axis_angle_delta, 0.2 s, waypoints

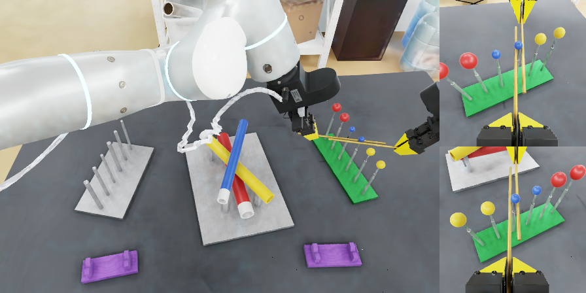R 588 -357 108, 10 49 -86, 98 -21 -1, 3. L 635 -179 108, -11 -50 -86, -98 20 1, 4. Camera 183 23 592, 66 -1 -75, -2 -100 -1

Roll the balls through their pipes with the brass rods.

right position: 0.0 0.1 -0.1; rotation: 0.39 -0.71 0.58 0.1; gripper: 0.0
left position: 0.1 0.1 0.1; rotation: 0.74 -0.67 0.07 0.9; gripper: 0.0
